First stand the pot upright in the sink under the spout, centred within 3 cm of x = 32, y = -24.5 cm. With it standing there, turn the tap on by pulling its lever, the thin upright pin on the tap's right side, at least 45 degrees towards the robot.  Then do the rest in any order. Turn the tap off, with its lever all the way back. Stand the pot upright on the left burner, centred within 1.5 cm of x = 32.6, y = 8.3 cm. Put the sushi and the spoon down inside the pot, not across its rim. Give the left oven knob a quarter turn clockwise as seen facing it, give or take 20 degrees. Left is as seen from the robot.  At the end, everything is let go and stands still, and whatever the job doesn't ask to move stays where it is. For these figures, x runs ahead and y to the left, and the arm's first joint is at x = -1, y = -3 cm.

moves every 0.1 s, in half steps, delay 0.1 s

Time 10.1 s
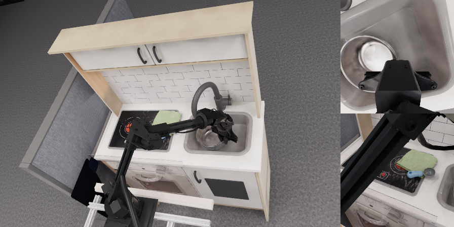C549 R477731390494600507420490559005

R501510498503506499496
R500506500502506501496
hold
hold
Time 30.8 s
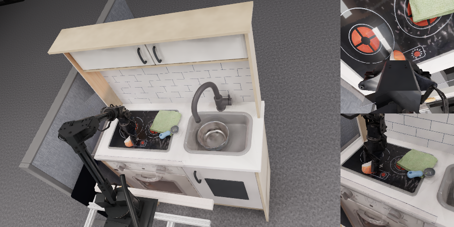C549 R386720403485598485425499566031

R500500500500500500470
R500500500501500498470
R500500500500500500470
R528462489503504502490
R557424479505512503490
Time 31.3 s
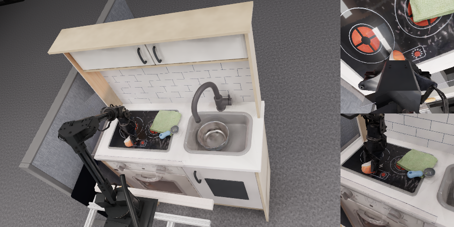C549 R387719402485598485424499565031

R571438471507514504490
R578466472510516503490
R573484465504516505490
R547488480503512502490
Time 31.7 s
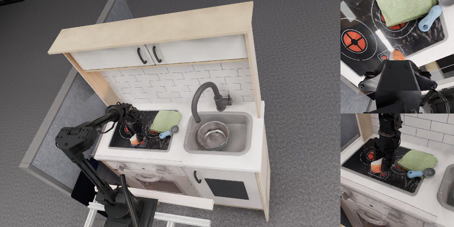C549 R401711396482598490429494570031

R548492478503512502490
R560494471504510505490
R569494467506514506490
R549494476503512502490
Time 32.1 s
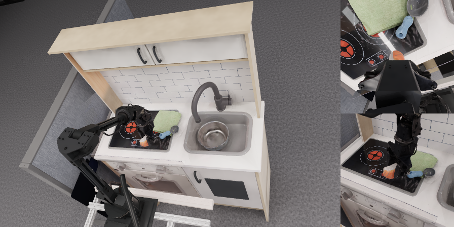C549 R411710392480598495433490573031

R550496479503512502490
R561496476504510505490
R571496471504514505490
R551498477502512504490
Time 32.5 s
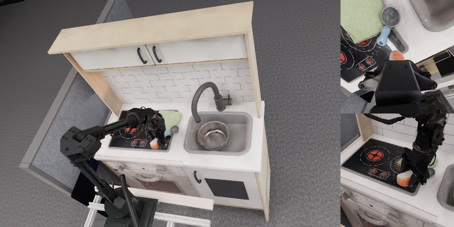C549 R422710387478598498437487577031

R551496477504512505490
R560498471503512507490
R572498466504516505490
R549498476502510504490
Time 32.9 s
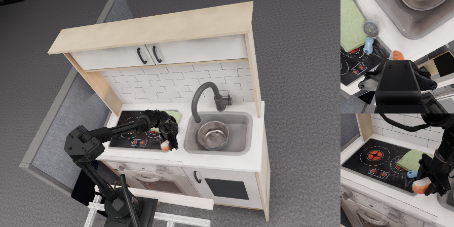C549 R434710382476597503443484581031

R551500482504510505490
R563500484506510506490
R577502481506514506490
R552502484501512505490
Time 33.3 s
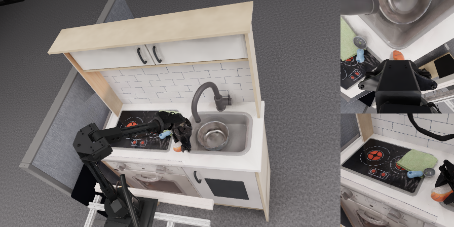C549 R445710380475596508447480583031

R550504495501512505490
R561504507506510506490
R574506510506512506490
R548506501503508507490
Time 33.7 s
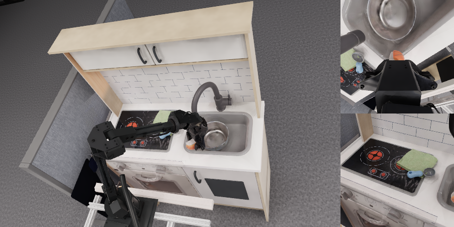C549 R456710381473596512454476585031

R545506511503510507490
R555506524505512508490
R566510530504512505490
R542510516501508505490
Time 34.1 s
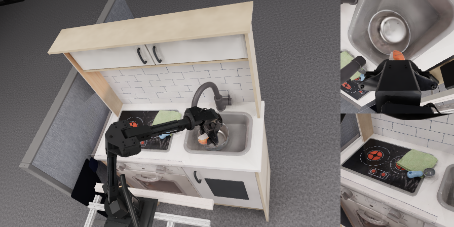C549 R468712386472594517460472587031

R520520529502504504490
R513530548502504504490
R512534554502504504490
R492542551
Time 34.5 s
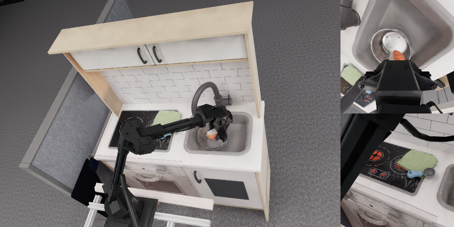C549 R471717394470593520464470588031

R479548550
R480540537
R481538524
R485536514
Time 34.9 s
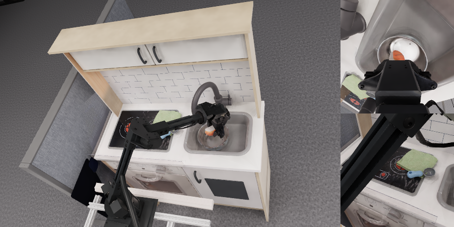C549 R468724400471593520463469588031

R483534509
R485526505498498503490
R490522505
R493518508
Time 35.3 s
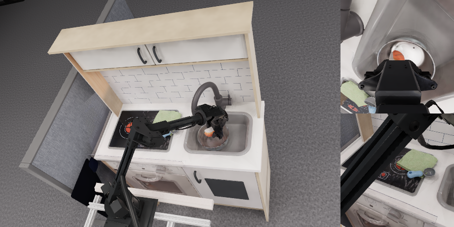C549 R466730402470593520463470588031

R494518506
R495514504
R495514504
R492516505
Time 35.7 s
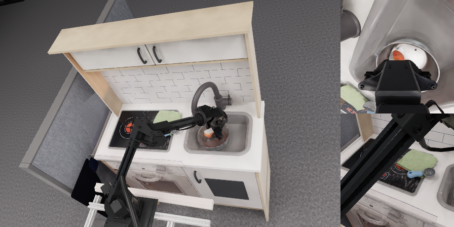C549 R466732403470593520463470588031

R492516505
R495510504
R497506501
hold
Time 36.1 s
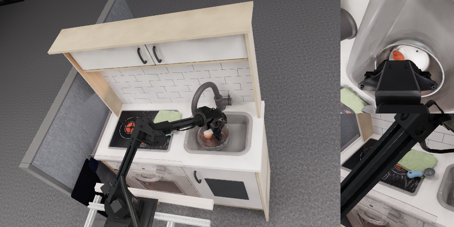C549 R465734403470593520463470588031

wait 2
R500500500502500501514
R499500502502500501508
R519462488499502497505
R538424476
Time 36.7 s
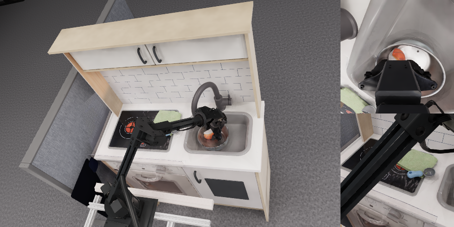C549 R464734403469593520464469588039

R541424471501492491500
R547432465501484482500
R533464464499478483500
R527486467498476480500
